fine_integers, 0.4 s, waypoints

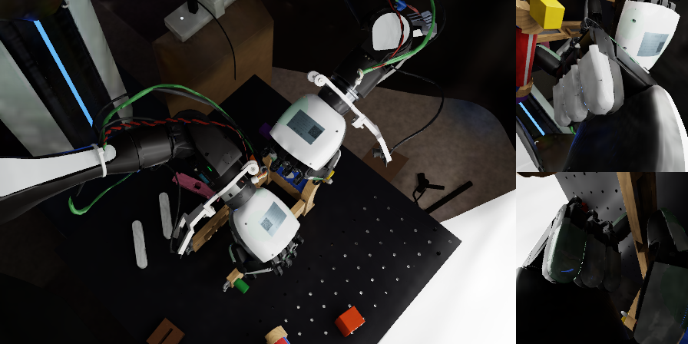R 482 -28 56, 7 21 -98, -100 1 -7, 13, tips 38 91 68, 39 53 72, 24 75 5, 40 72 -8, 55 70 -19. L 435 122 119, -35 -2 -94, 0 -100 2, 16, tips 18 -93 80, 18 -49 81, 14 -73 18, 31 -73 7, 48 -74 -3. Camera 647 -201 913, -28 30 -91, 73 68 0
48216,-2821,5613,-20750,20785,1446,1294,3829,9081,6828,3922,5251,7219,2357,7463,474,3996,7220,-771,5515,7048,-1948,43498,12219,11902,30773,15,-5479,1626,1821,-9309,7961,1774,-4947,8071,1418,-7313,1762,3085,-7349,743,4768,-7358,-299

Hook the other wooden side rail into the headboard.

48190,-2598,5548,-20803,20760,1561,0,3825,9120,6840,3923,5231,7227,2331,7458,440,3995,7220,-772,5511,7047,-1952,43469,12077,11700,31004,-187,-5483,0,1819,-9336,7968,1774,-4951,8070,1422,-7313,1768,3082,-7349,738,4768,-7358,-299
